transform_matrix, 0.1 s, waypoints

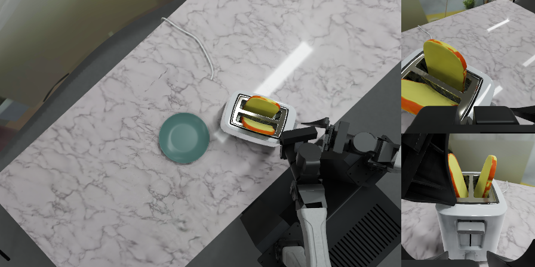R 259 -85 120, 84 49 -25, 50 -87 0, 60. L 301 -27 181, 66 -44 -61, -55 -83 0, 0. Camera 433 193 1320, 5 -3 -100, -70 -72 -1
right matrix: 0.213 0.501 0.839 0.259 0.127 -0.865 0.485 -0.085 0.969 0.003 -0.248 0.120; gripper: 0.060
left matrix: 0.509 -0.552 0.660 0.301 -0.334 -0.834 -0.439 -0.027 0.793 0.003 -0.609 0.181; gripper: 0.000

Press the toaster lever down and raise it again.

right matrix: 0.166 0.474 0.864 0.280 0.090 -0.880 0.466 -0.078 0.982 0.000 -0.189 0.140
left matrix: 0.532 -0.546 0.647 0.299 -0.348 -0.838 -0.421 -0.025 0.772 0.000 -0.636 0.173
